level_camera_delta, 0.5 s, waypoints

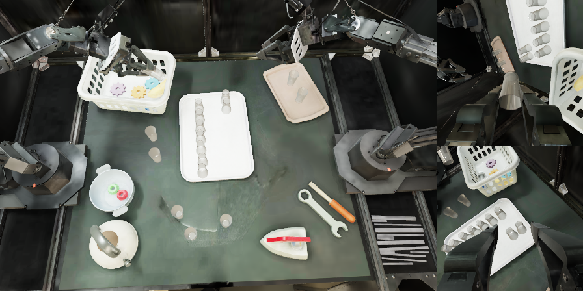R 117 583 532, -81 54 23, 42 25 87, 45. L -173 595 476, 81 57 13, -59 78 21, 31. Camera 842, 0 91 41, 100 0 0

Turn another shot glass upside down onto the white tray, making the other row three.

R487501504507484523501 L555491536494495476495
